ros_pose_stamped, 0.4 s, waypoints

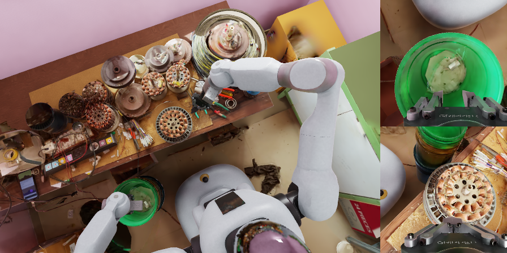R 458 -60 557, -10 50 -86, 81 54 22, 0. L 200 397 367, -8 3 -100, -90 43 9, 32. Camera 231 59 1735, 14 -7 -99, -44 -90 0
right_pose: {position: {x: 0.4578, y: -0.0603, z: 0.5575}, orientation: {x: -0.430, y: -0.863, z: -0.209, w: 0.161}}
right_gripper: {position: 0.0000}
left_pose: {position: {x: 0.2001, y: 0.3967, z: 0.3671}, orientation: {x: 0.531, y: -0.846, z: -0.033, w: 0.029}}
left_gripper: {position: 0.0319}

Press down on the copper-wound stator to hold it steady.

right_pose: {position: {x: 0.4817, y: -0.0194, z: 0.5457}, orientation: {x: -0.242, y: -0.926, z: -0.280, w: 0.078}}
left_pose: {position: {x: 0.2846, y: 0.2830, z: 0.4512}, orientation: {x: 0.496, y: -0.866, z: 0.003, w: 0.060}}
left_gripper: {position: 0.0321}
